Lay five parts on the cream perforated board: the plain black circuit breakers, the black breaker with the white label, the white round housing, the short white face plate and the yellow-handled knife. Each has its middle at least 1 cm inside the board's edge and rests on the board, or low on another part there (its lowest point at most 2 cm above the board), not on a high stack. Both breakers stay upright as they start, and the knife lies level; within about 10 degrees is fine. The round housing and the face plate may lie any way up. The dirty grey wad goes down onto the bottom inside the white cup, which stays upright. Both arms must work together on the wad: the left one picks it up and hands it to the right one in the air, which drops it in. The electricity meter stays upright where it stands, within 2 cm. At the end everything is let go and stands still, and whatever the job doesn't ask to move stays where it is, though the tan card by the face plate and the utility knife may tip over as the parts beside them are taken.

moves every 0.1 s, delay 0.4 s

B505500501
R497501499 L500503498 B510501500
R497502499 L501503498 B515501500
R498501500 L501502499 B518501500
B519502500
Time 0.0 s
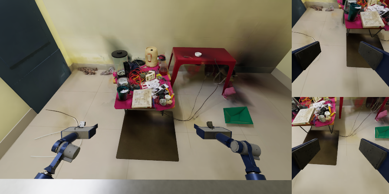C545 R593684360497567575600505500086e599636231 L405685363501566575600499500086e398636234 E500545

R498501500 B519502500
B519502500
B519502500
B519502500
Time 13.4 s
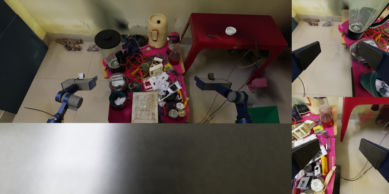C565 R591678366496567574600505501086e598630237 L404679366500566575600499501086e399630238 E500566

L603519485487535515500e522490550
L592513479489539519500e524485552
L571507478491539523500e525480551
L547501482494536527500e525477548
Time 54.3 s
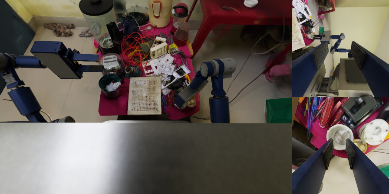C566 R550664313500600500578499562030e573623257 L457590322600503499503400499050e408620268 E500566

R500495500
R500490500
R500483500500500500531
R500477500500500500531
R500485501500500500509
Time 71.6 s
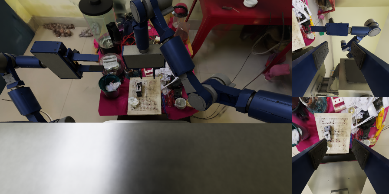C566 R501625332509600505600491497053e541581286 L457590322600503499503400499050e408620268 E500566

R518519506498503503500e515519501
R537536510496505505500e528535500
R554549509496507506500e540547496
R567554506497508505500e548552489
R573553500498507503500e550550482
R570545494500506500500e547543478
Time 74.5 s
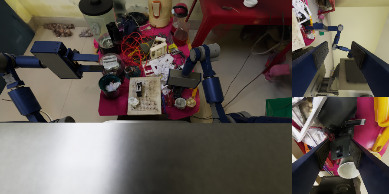C566 R546669334500600500598500482040e573615274 L457590322600503499503400499050e408620268 E500566

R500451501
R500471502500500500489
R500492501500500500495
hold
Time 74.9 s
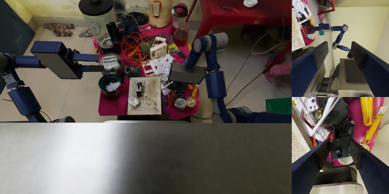C566 R546655333501600500598499482039e572612278 L457590322600503499503400499050e408620268 E500566

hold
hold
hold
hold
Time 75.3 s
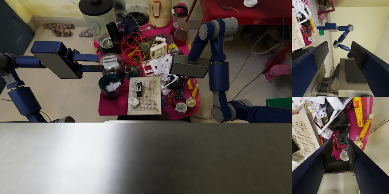C566 R546644334500600501598500482028e571608282 L457590322600503499503400499050e408620268 E500566

hold
R501514499500499500526
R503529498500498500526
R504533497500498500508
R504532497
R503529497
R502526497499499500500
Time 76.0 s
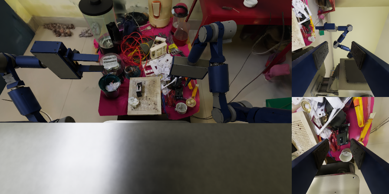C566 R546648334501600501599500483049e571609281 L457590322600503499503400499050e408620268 E500566

R501522498
R501517499
R500513500
R500510500
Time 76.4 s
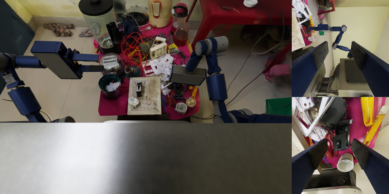C566 R548661333501600500599499484053e574614275 L457590322600503499503400499050e408620268 E500566

R500505500500500500473
R500501500500500500473
R500500500500500500488
R500500500500500500488
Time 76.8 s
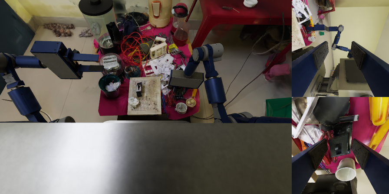C566 R548668333501600500599499485053e575616273 L457590322600503499503400499050e408620268 E500566

R500500500500500500488
R499499497
R499498495
R499497493
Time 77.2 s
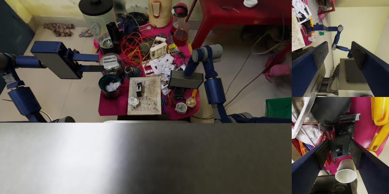C566 R548669333501600500599499485040e575616272 L457590322600503499503400499050e408620268 E500566

R499496492
R499491495
R500487499
R500477500
R500468501
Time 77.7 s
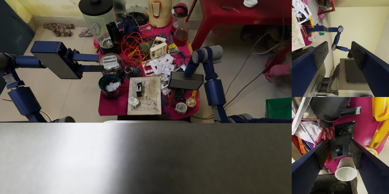C566 R548669330501600500599499485040e575616271 L457590322600503499503400499050e408620268 E500566

R500463501
R500461501
R499477501
R499494501
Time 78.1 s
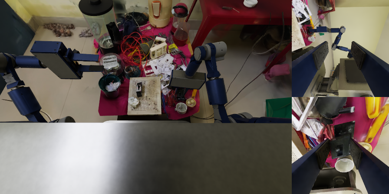C566 R548662329501600499599499485040e575615273 L457590322600503499503400499050e408620268 E500566

hold
hold
hold
Re500500499
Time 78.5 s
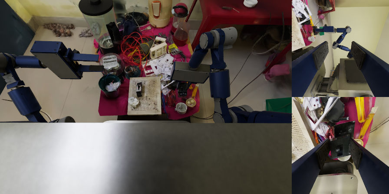C566 R548649330501600500599499485040e573612278 L457590322600503499503400499050e408620268 E500566

R498500500500503500490e499500499
R495500500500506500490e497499499
R492499499500508500490e494498499
R489499499500510500490e492498499
R487500499500512500490e490497500
R486500499499515500490e489496500
R484499499499516500490e487495500
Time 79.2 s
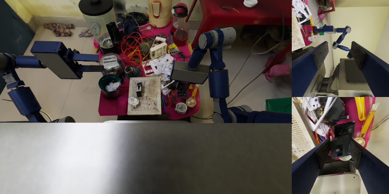C566 R546650329501600500598499479040e572612278 L457590322600503499503400499050e408620268 E500566

R482498499500517499490e486494500
R480498498500519499490e485494500
R480497498500520499490e484493499
R480497498500520499490e484492499
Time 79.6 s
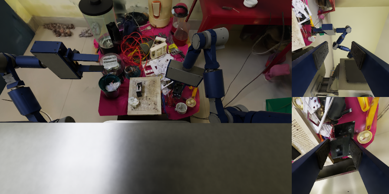C566 R541650329501600498591499459040e568610277 L457590322600503499503400499050e408620268 E500566

R478496497501521498490e484492499
R478495497501521498490e484491499
R478495497501520499490e483491498
R479495497502520499490e484491498
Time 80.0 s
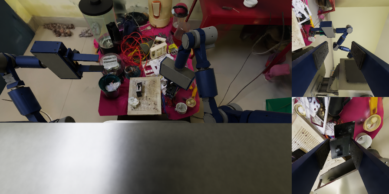C566 R532649328502600498575497434040e561608277 L457590322600503499503400499050e408620268 E500566

R479494497502521498490e484490498
R480493497502520498490e484490498
R480493497502519499490e486490498
R481494497502518499490e487491498
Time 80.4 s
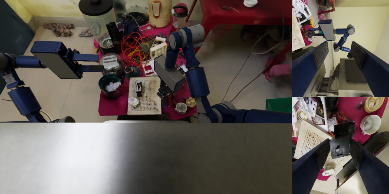C566 R523648326504600498550497414039e555604276 L457590322600503499503400499050e408620268 E500566

R483493497503516499490e487491497
R485493497503515499490e488492497
R486494497502514499490e490492498
R488494498502512499490e491493498
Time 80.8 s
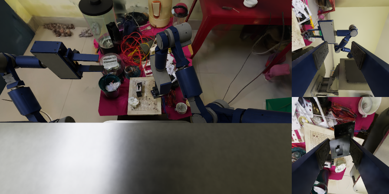C566 R515645325506600500521498402039e548601276 L457590322600503499503400499050e408620268 E500566

R489495499503510500490e493494498
R491496499502508500490e494496498
R494497499501506500490e495496499
R497498499501503500490e498498499
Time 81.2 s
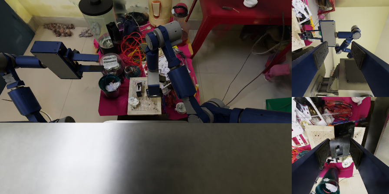C566 R509643324508600502499502400039e544597275 L457590322600503499503400499050e408620268 E500566

Re499499500
hold
hold
hold
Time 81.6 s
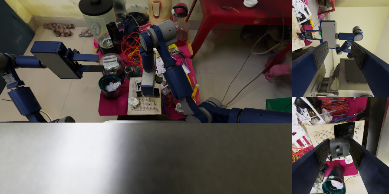C566 R505642324509600504488505401039e542596274 L457590322600503499503400499050e408620268 E500566

hold
R501510501
R502521501
R503525501
R502524501
R502521501499500499490
R502519500
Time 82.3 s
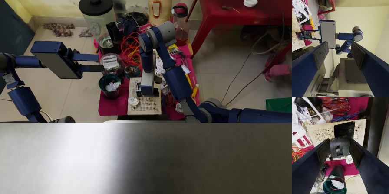C566 R505644324509600505488506401039e542596273 L457590322600503499503400499050e408620268 E500566

R501515500
R501513500
R501509500
R501507500
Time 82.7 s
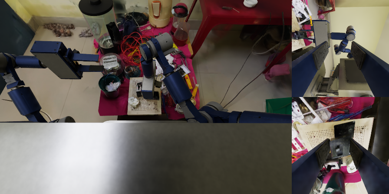C566 R506653325510599504488505401039e544599272 L457590322600503499503400499050e408620268 E500566

R500503501500500500514
R500501500500500500513
R500500500500500500505
hold
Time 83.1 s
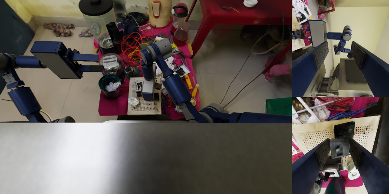C566 R507658325510599504488505401039e545601271 L457590322600503499503400499050e408620268 E500566

hold
hold
R499488499
R498476499
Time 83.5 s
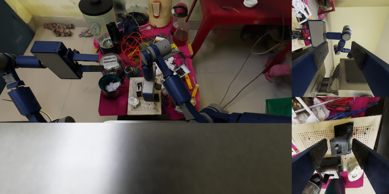C566 R507659325510599504488505401052e545601271 L457590322600503499503400499050e408620268 E500566

R505464496
R512456493
R520457489500500500532
R526457488500500500532
R516476493500500500511
R504494499
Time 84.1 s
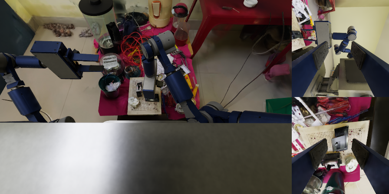C566 R508648323510599503487504401052e544599273 L457590322600503499503400499050e408620268 E500566

hold
hold
R507507499499498501500e507507498
R525526496497494504500e525524494
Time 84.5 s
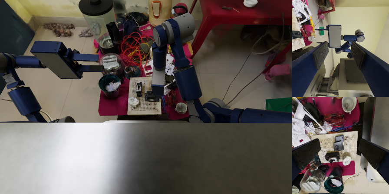C566 R515634320510599504487505401084e546599274 L457590322600503499503400499050e408620268 E500566

R547543490496488505500e547541487
R564551483496484505500e564548478
R566544477498481504500e567542472
R560533475500482502500e562532471
R539519481500488500500e541517479
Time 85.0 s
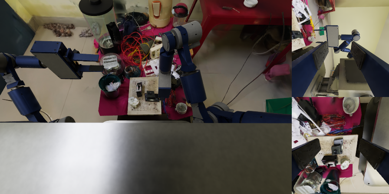C566 R522641319506600502496502400084e554606272 L457590322600503499503400499050e408620268 E500566

R515507492500495500500e516506491
R503501498
hold
hold
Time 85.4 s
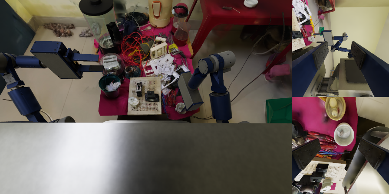C566 R548658309501600499521499402084e577621263 L458590322600503499503400499050e408620268 E500566

hold
R500508501
R499516500
R499518499
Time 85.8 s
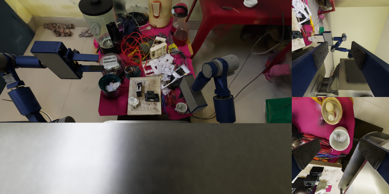C566 R550659308501600500524499403084e581623260 L457590322600503499503400499050e408620268 E500566

R500516499
R501513499
R500512499
R500509500
R500507500
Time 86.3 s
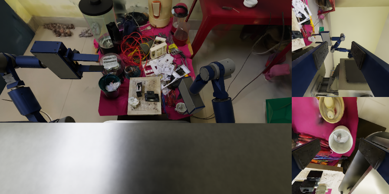C566 R549664309500600500524500403084e582624258 L457590322600503499503400499050e408620268 E500566

R500504500500500499468
R500501500500500499468
R500500500500500500488
R500500500500500500493
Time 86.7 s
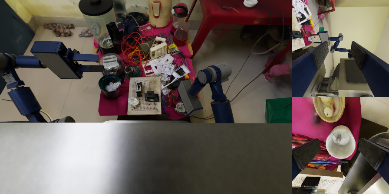C566 R549669308500600500524500403084e582624256 L457590322600503499503400499050e408620268 E500566

R500499500500500500493
R500499500501500500493
R500498501
R500497502
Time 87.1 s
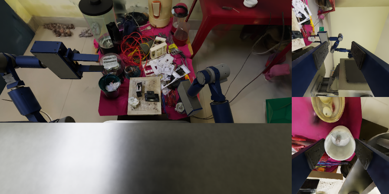C566 R549670308501600500524500403060e582624255 L457590322600503499503400499050e408620268 E500566

R500498507
R501498511
R500498509
R500499507
R500500506
R500500506
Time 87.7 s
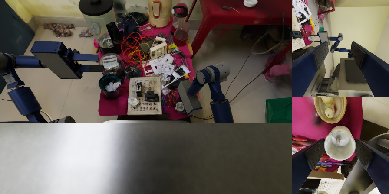C566 R549669310501600500524500403060e582624256 L457590322600503499503400499050e408620268 E500566

R500500505
R500500505
R500500503
R500501501
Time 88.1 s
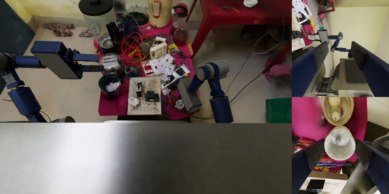C566 R550669313502600500524500403060e582623259 L457590322600503499503400499050e408620268 E500566

R499502501
hold
hold
hold
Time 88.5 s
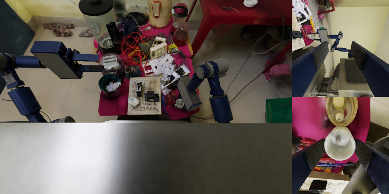C566 R550669314502600500524500403060e582623260 L457590322600503499503400499050e408620268 E500566

hold
R500500500500500500525
R500500500500500500525
R500500500500500500509
R500500500
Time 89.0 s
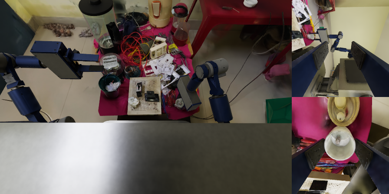C566 R549670315501600501524500403060e582623260 L457590322600503499503400499050e408620268 E500566

hold
hold
R500492500
R500484500499500501500
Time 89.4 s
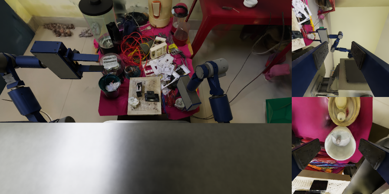C566 R549670315501600501524501403084e581623260 L457590322600503499503400499050e408620268 E500566

R500473503
R501465506
R502464516
R503466523
R501480515
R500494504
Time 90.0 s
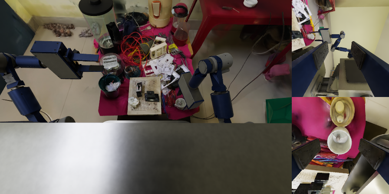C566 R550662315501600499524499403084e581621264 L457590322600503499503400499050e408620268 E500566

hold
hold
hold
R500500504e499499502
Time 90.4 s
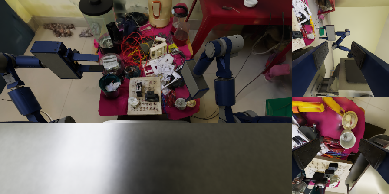C566 R550651322500600500523500403084e579616274 L457590322600503499503400499050e408620268 E500566

R502501513e498496506
R505503524501499499500e496492511
R508503536e495488516
R509503543501498499500e493484521
R510504546501496499500e492481523
R511504547500495499500e492478524
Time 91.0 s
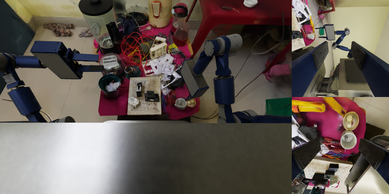C566 R551652325501600500524500403084e578615275 L457590322600503499503400499050e408620268 E500566

R511504546500494499500e492475525
R509504543500493500500e492475524
R506505537500491500500e492474522
R503504531500490500500e492475519
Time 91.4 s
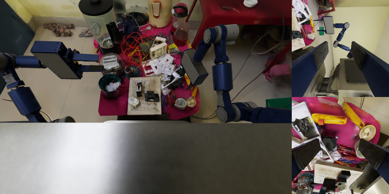C566 R555654343502600501529500404084e575608283 L457590322600503499503400499050e408620268 E500566

R500503526499490501500e492474518
R497502520499490501500e494477515
R495502515500491501500e495481511
R495501510500493501500e496486508
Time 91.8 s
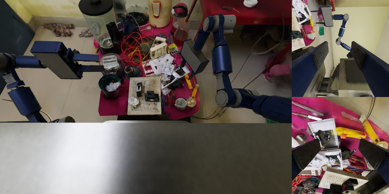C566 R559656360502600501541500409084e572598293 L457590322600503499503400499050e408620268 E500566

R496500505500496501500e498491505
R498500502e499496502
hold
hold
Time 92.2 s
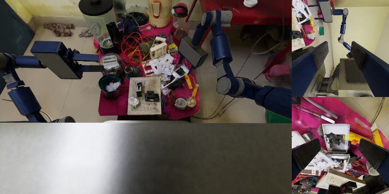C566 R558658368501600500553500415084e570589299 L457590322600503499503400499050e408620268 E500566

hold
hold
R500501500
R500504500
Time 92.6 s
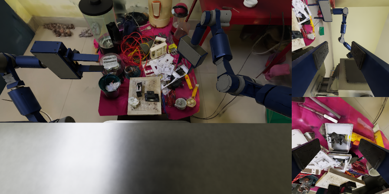C566 R557658369500600500555500417084e569588300 L457590322600503499503400499050e408620268 E500566

R500505500
R500504501
R499504501
R499505500
R500505500
R500505500499501499500
R500505500
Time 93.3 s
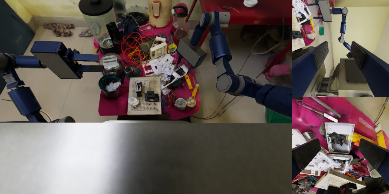C566 R557659369500600500556500417084e569588300 L457590322600503499503400499050e408620268 E500566

R500504501
R500504500
R500504500
R500505500
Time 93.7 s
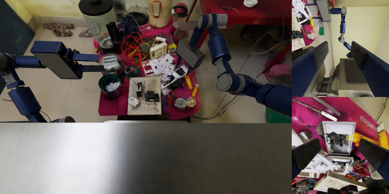C566 R556662369501600499555499417084e569587300 L457590322600503499503400499050e408620268 E500566

R500505500
R500504500
R500500500
R500500500
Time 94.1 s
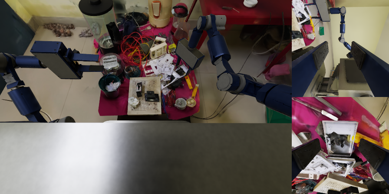C566 R556663369501600499555499417084e569587300 L457590322600503499503400499050e408620268 E500566

R500500499
R500499499
hold
R502499501
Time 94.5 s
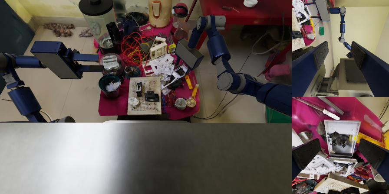C566 R555664370500600500556500417084e569586300 L457590322600503499503400499050e408620268 E500566

R504498502501500501500
R505499502
R505501502
R505501502
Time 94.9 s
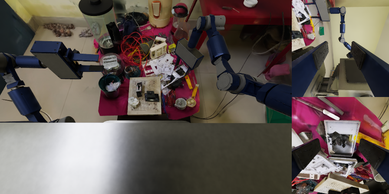C566 R555663370500600500555500417084e569587300 L457590322600503499503400499050e408620268 E500566

R505501502
R504500502
R502500501
hold
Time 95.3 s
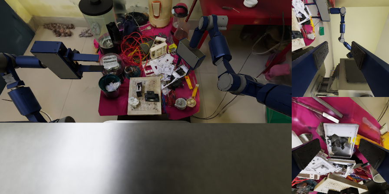C566 R557663370500600500556501417084e570587300 L457590322600503499503400499050e408620268 E500566

hold
hold
R500502500
R500504500
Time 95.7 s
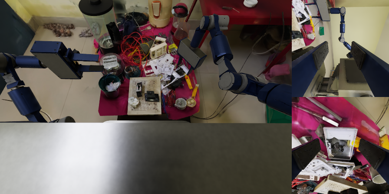C566 R559664371500600500555501417084e571587301 L457590322600503499503400499050e408620268 E500566

R500505500
R500505500
R500504500
R500503500499501499500
R500503500
